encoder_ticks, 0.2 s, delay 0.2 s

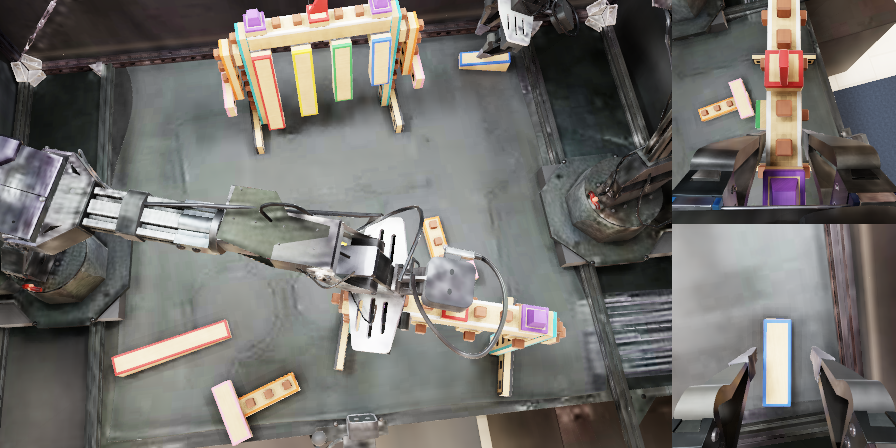R joints -76 11 26 20 48 100, 357 -320 56, 5 27 -96, 98 -18 0, 49. L joints -16 21 -24 0 65 -2, -163 -68 250, -13 -48 -87, -97 26 0, 31. Camera -273 25 910, 32 -2 -95, -11 -99 -1
1179,2172,2344,2281,2591,3181,49,1871,2293,1770,2049,2783,2027,31

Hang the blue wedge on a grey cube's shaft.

1190,2179,2351,2275,2581,3179,49,1870,2302,1767,2048,2793,2028,0
